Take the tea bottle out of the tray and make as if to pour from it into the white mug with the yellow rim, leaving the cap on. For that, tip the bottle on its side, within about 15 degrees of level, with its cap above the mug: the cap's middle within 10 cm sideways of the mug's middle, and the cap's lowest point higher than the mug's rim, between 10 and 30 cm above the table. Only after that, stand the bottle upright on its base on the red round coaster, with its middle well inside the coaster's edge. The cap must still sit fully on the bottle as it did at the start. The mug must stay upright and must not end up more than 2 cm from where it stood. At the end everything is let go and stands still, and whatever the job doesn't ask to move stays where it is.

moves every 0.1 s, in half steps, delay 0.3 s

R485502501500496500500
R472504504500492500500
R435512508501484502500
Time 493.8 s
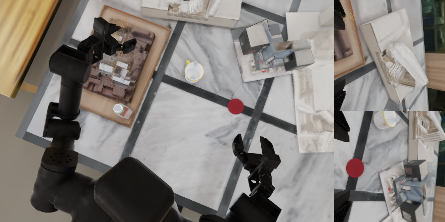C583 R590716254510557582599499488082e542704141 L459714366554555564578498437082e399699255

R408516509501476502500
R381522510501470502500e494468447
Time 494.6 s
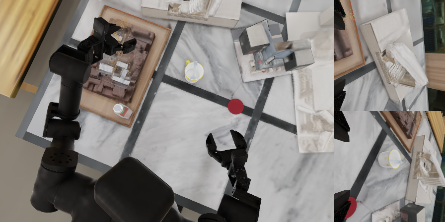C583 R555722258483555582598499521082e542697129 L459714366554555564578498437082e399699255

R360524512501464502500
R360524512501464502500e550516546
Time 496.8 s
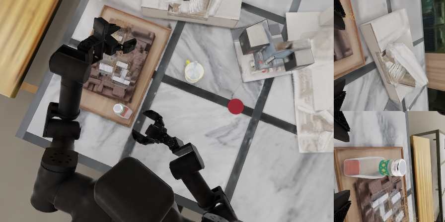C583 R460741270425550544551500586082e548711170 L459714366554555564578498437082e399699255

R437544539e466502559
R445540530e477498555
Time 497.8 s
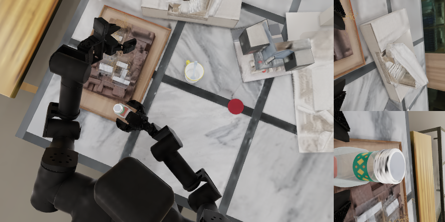C583 R440752282425549544551500586082e537713186 L459714366554555564578498437082e399699255

hold
R502502499498498501460
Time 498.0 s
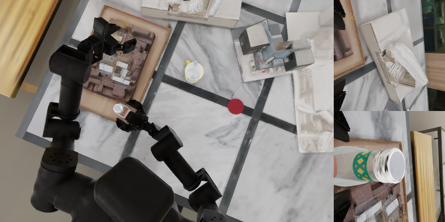C583 R440752282425550544551500586082e537713186 L459714366554555564578498437082e399699255

R502502499500498500460
R503500501499500498460
R501500502500500500460
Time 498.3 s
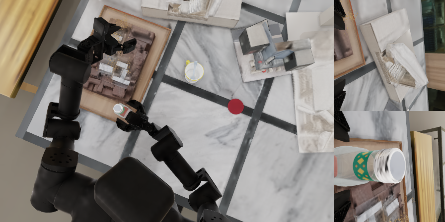C583 R440753282425550544550500586081e537713186 L459714366554555564578498437082e399699255

R498500501500500500460
R498500501500500500460
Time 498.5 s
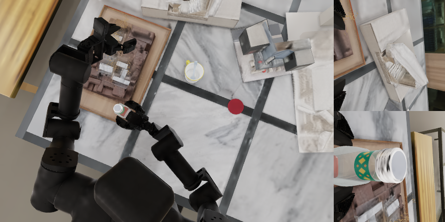C583 R440753282425550543550500586061e537713186 L459714366554555564578498437082e399699255

R500500500500500500460
R500488500
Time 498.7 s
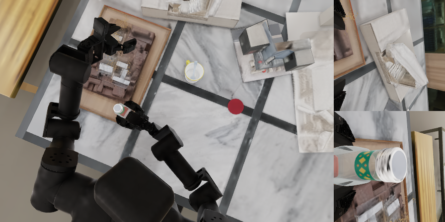C583 R440753282425550544550500586057e537713186 L459714366554555564578498437082e399699255

R500478500
R498452501
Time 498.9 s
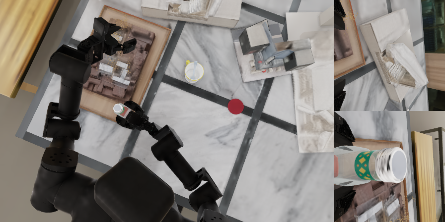C583 R440753282425550544550500586057e537713186 L459714366554555564578498437082e399699255

R501432502e516494522
R513414500e527492522
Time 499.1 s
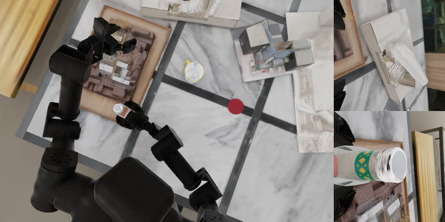C583 R440752282425551543550500586057e538713187 L459714366554555564578498437082e399699255

R526412495
R536420489
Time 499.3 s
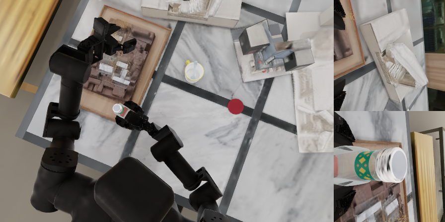C583 R440746281425551543551501586057e539712188 L459714366554555564578498437082e399699255

R544426487
R539448490
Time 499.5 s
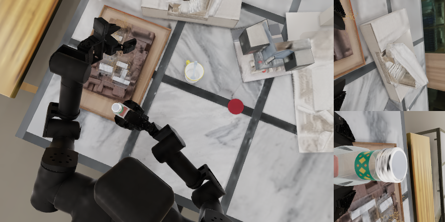C583 R442740281426551543550501586057e541712189 L459714366554555564578498437082e399699255

R523462494e527492505
R509480497e520494508
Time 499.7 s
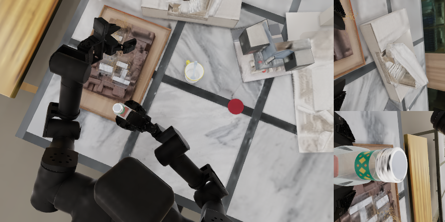C583 R446733279425551543550501586057e543711189 L459714366554555564578498437082e399699255

R508490504
R501494502
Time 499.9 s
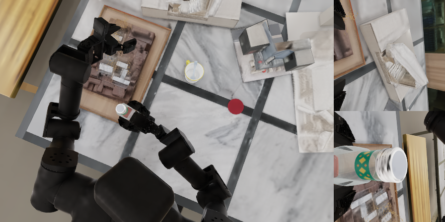C583 R450728278425550543550501587057e547711189 L459714366554555564578498437082e399699255

R501496502
R501496502
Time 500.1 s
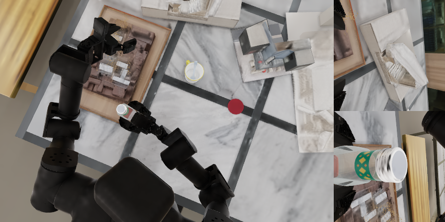C583 R450727278425550543550500586057e548710190 L459714366554555564578498437082e399699255

R501496502
R501496502
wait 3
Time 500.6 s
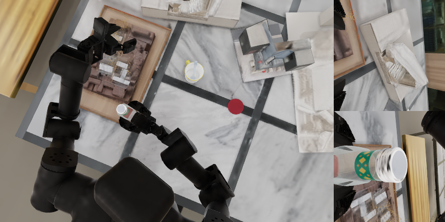C583 R450727278425550543550500586057e548710190 L459714366554555564578498437082e399699255

hold
R510500509500506500490
R520500520500512500490
R537502538498524501490
R551500554497534503490
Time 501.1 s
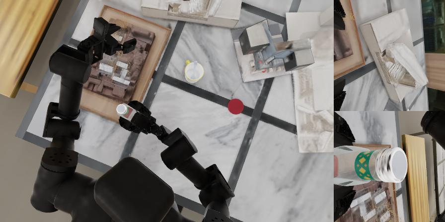C583 R451726279426550545552500586057e548710189 L459714366554555564578498437082e399699255

R563502565491542512490
R570506571485546518490
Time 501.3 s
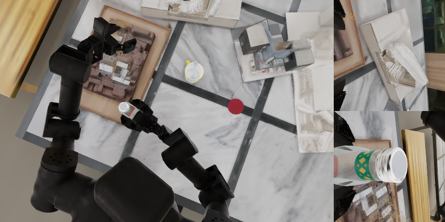C583 R455727283430550551558500581057e546711188 L459714366554555564578498437082e399699255

R566514566477542530490e454508489
R559514558473536537490e459504498
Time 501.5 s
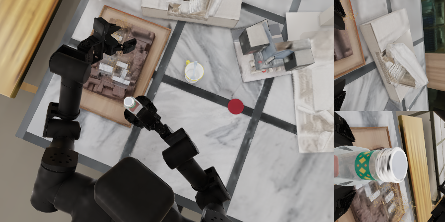C583 R460726288435549557567502574057e543712186 L459714366554555564578498437082e399699255

R565516558474534539490
R557516552473534544490
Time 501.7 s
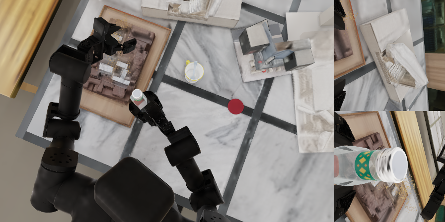C583 R467726296440547565578517560057e536713185 L459714366554555564578498437082e399699255

R553520549469532545490
R560520555470532542490e525494527
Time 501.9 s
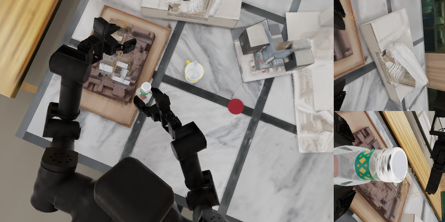C583 R474727303442545568581532548057e532713185 L459714366554555564578498437082e399699255

R561516559472534542490
R559522553470532542490
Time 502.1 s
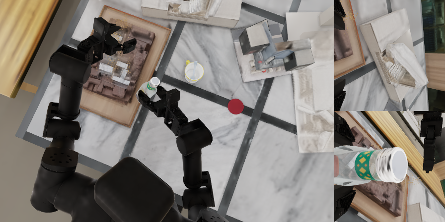C583 R476728306442543569580547538057e531713186 L459714366554555564578498437082e399699255

R555518553471530544490e519494525
R555516555473532544490
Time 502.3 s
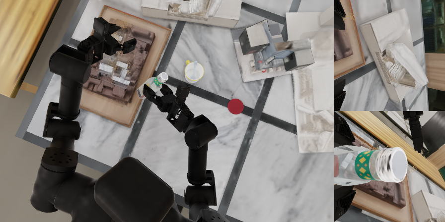C583 R484729313444540573573566519057e533713189 L459714366554555564578498437082e399699255

R555520553470532542490
R547520549471530544490e516492526
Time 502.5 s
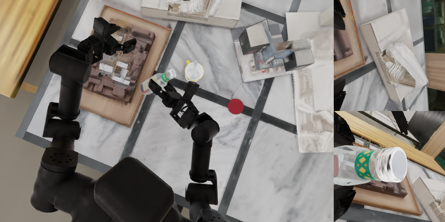C583 R488730317445539574564576508057e534712191 L459714366554555564578498437082e399699255

R548514551473530544490
R549520548472528542490
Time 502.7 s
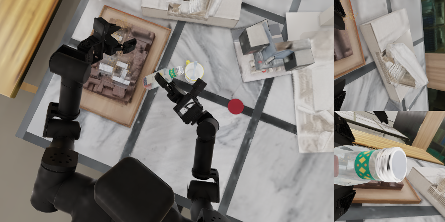C583 R494731323448538576551586492057e536711194 L459714366554555564578498437082e399699255

R539514544477524536490
R532512537481522530490
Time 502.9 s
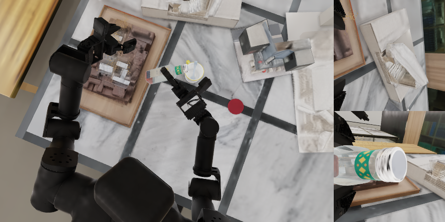C583 R500733329451537579530592475057e537710197 L459714366554555564578498437082e399699255

R517508524486514522490
R507506513491506512490e519494510
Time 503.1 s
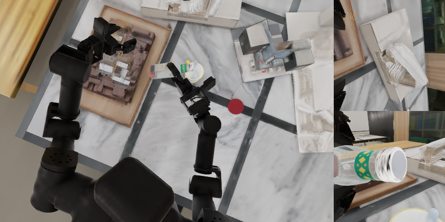C583 R504734333453538580518593467057e537710199 L459714366554555564578498437082e399699255

R498500507496502506490e517496505
R496502501
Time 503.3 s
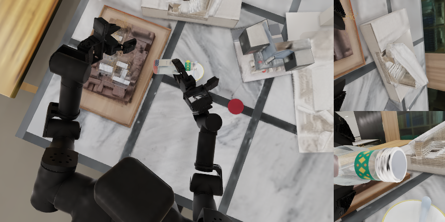C583 R508735336455538581505592460057e538709201 L459714366554555564578498437082e399699255

R493502498
R496502499
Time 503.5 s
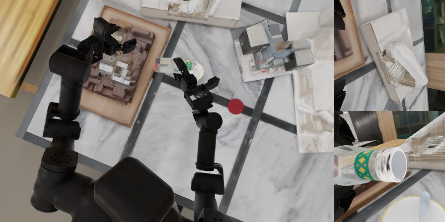C583 R509735338456539581501590457057e540708202 L459714366554555564578498437082e399699255

R496500499
R496500499
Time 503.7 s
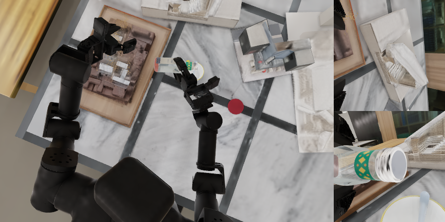C583 R509735338456539581501590457057e540708202 L459714366554555564578498437082e399699255

hold
hold
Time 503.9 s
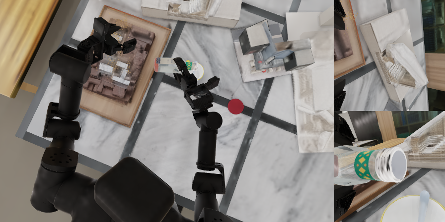C583 R509736338456539581501590457057e540708202 L459714366554555564578498437082e399699255

hold
hold
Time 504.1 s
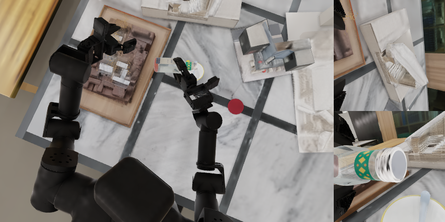C583 R508735338456539581501590457057e540708202 L459714366554555564578498437082e399699255

R508496493500500494490
R514494486500500489490
R532490472498502477490
R547488458497502467490e556502459
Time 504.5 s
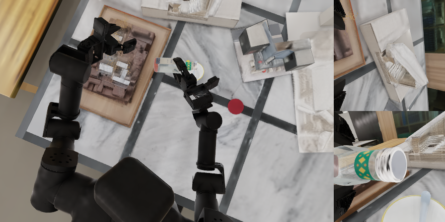C583 R508735337456539581503590457057e540708201 L459714366554555564578498437082e399699255

R563474444498502454490e577496447
R571474430496500442490
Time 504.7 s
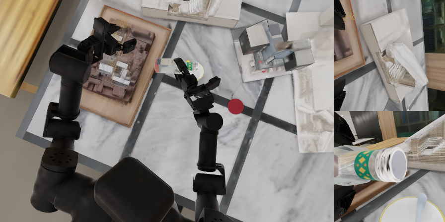C583 R511735336458542580507590457057e542709200 L459714366554555564578498437082e399699255

R569464427498498441490
R577464424498500441490
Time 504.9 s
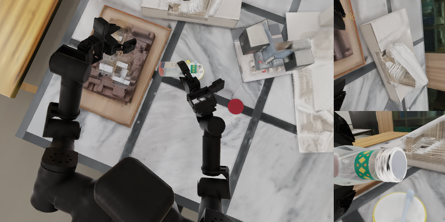C583 R517733331466549580519587455057e547709195 L459714366554555564578498437082e399699255

R585470428496502442490
R584478432497500444490
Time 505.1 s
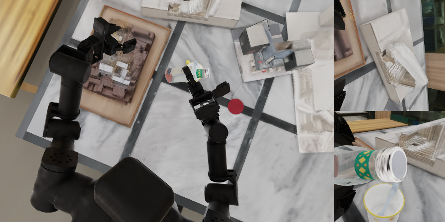C583 R525731323477557579538580454057e555708190 L459714366554555564578498437082e399699255

R596496441496500448490
R603512444495500451490
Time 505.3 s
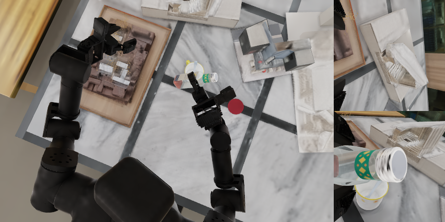C583 R537727314494562578558566452057e562706184 L459714366554555564578498437082e399699255

R617528454497502455490e536476447
R624538460498502458490e528478448
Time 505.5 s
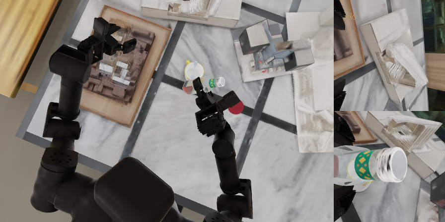C583 R546726308506563578570553452057e568703179 L459714366554555564578498437082e399699255

R630548460496504459490
R635552461494504460490
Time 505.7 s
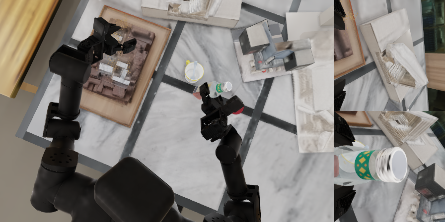C583 R555728304515562577576543451057e572701175 L459714366554555564578498437082e399699255

R621552465496504463490
R614550468497504467490
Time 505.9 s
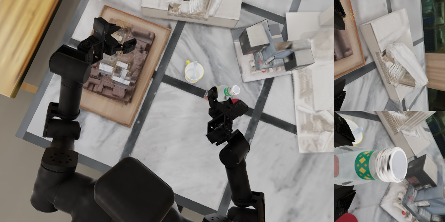C583 R571733300527558577583527451057e576697169 L459714366554555564578498437082e399699255

R586548474496502476490
R570542477495502480490e495502485
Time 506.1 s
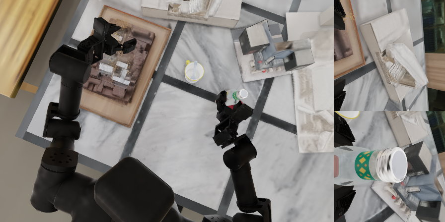C583 R584737297536555576585514450057e578695165 L459714366554555564578498437082e399699255

R540528486498502488490e490508491
R522520490
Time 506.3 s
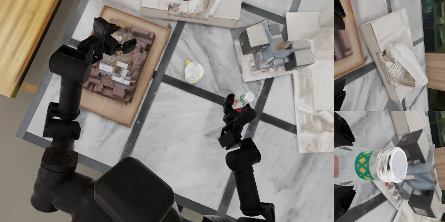C583 R594742294541552575586506449057e579693163 L459714366554555564578498437082e399699255

R509506497
R506502498
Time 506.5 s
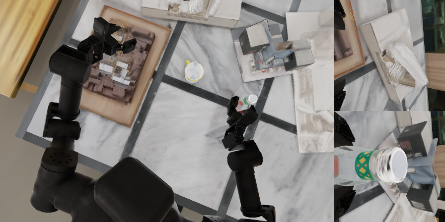C583 R597745293543551575586501449057e579693162 L459714366554555564578498437082e399699255

hold
hold
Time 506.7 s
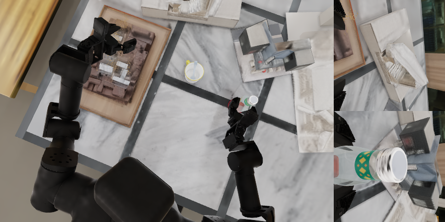C583 R599746292544551574586501449057e579694162 L459714366554555564578498437082e399699255

hold
hold
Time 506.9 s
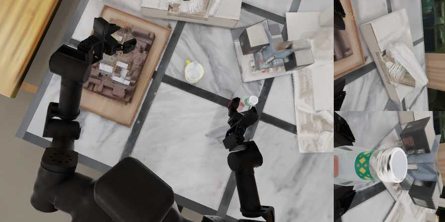C583 R599746292544551574586501449057e579694162 L459714366554555564578498437082e399699255

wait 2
R501510502
R501520504
